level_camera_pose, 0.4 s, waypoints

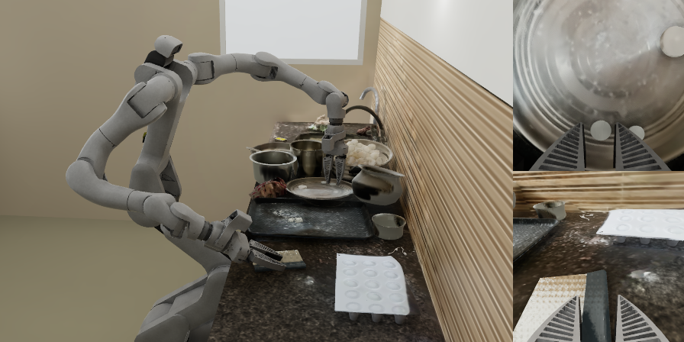R 67 792 1380, 85 49 16, 15 7 -99, 43. L 321 789 2044, 0 100 -8, -85 4 52, 36. Base. Camera 816, 0 34 94, 100 0 0
R517698595585549516515507401043 L580697761500600492415504552036 B500500500

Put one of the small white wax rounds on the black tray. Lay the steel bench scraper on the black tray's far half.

R517699595586549516515506401044 L580699761500600492414504552037
